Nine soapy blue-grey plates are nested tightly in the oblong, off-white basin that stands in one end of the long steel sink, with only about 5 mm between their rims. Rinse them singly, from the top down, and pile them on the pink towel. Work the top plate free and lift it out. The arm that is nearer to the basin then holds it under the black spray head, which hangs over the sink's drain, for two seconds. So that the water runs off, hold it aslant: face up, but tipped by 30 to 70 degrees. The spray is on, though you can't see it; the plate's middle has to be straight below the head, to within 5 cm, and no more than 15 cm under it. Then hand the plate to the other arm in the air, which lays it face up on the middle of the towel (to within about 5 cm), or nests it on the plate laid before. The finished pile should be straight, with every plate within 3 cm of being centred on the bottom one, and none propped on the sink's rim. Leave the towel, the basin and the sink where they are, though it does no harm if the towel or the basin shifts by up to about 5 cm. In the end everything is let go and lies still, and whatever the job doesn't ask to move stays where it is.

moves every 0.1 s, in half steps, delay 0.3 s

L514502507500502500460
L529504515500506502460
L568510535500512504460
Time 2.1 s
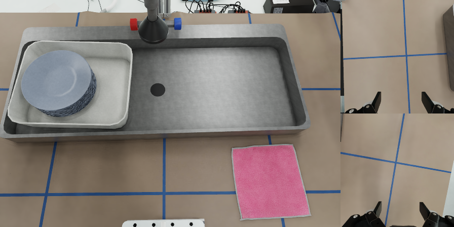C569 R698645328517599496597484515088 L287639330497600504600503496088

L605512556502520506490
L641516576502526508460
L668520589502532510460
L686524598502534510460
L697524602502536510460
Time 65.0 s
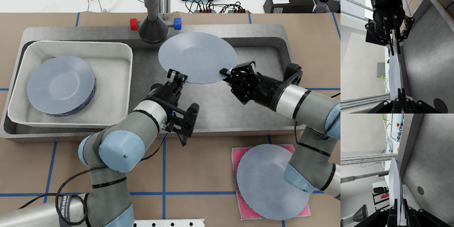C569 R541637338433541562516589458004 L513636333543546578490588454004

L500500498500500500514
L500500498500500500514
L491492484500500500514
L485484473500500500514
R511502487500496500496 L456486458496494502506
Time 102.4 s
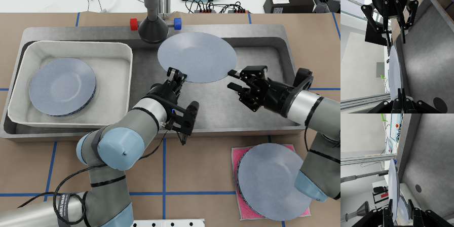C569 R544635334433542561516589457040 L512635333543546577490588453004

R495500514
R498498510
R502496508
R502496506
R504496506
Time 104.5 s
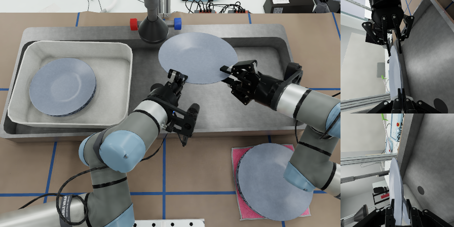C569 R541636338433542561516589457016 L513636333543546578490588454004

hold
L498498500500500500514
L498498498500500500514
L491490484498500500514
L483484473498500500514
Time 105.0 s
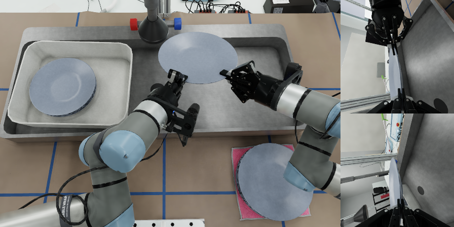C569 R541636338433542561516589457004 L513636333543546578490588454004

R512504489502496500496 L452486458496492502506
R521506477502494500496 L426488449494486504500
R552516446506484498496 L384506461490468508500
R579526419508478498496 L349524475486452511500
R605534387510468498496 L318546494485438515500
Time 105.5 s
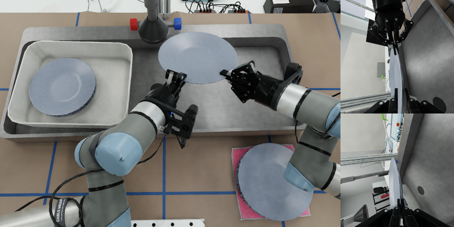C569 R542636338432541561516589457004 L510634330542546578491588453018

R624540362512462497496 L298560507481428517500
R638544348512458497496 L287568517479422519500
R647548339512456495496 L279572524479420519500
R653550335512454495496 L275570538477422513500
R655550333514454495496 L276570548472426509500
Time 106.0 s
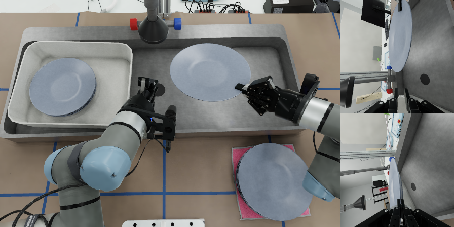C569 R556640324425539553522591465004 L485639328516555582500583444018

R657550331514454495496 L278568560468432499500
R657550331514454495496 L283566571466438493500
R657548331514454495496 L285564579463444488500
R657548333514454497496 L287564585461446484500
R649550335512460497496 L288564587461448480500
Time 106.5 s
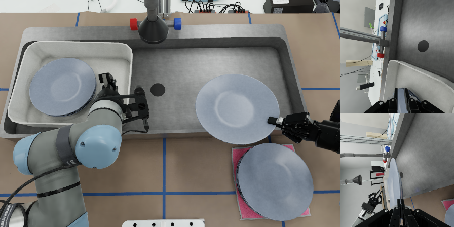C569 R579648300415538537531592477004 L453649335483567573519574436018

R643550338510466498496 L290562589461450478500
R626550350506476498496 L292560589461450478500
R612548361504484498496 L292560589459450478500
R587540388502492500496 L298562589461452478500
R566532413 L306564591461456478500
